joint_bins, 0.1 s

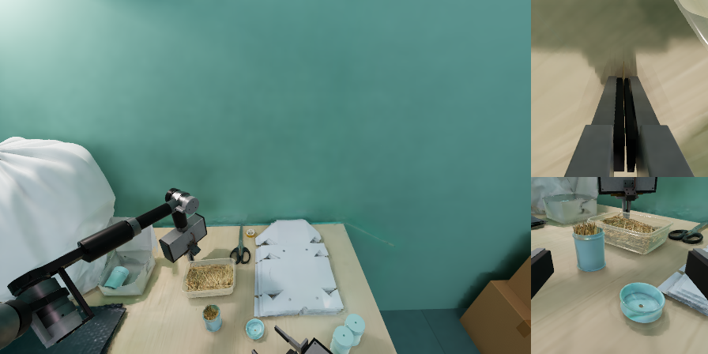R joints 92 -72 -135 -95 47 1 -33, 423 1 101, 71 70 -11, 70 -71 0, 69. L joints -139 -87 143 -47 -39 82 91, 735 280 12, 1 0 -100, -82 57 -1, 1. Torso joints 557. Base. Camera 138 1 770, 83 1 -55, 1 -100 -1

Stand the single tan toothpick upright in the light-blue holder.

128 128 128 128 128 128 128 214 128 128 128 128 128 128 128 0 128 128 128 128
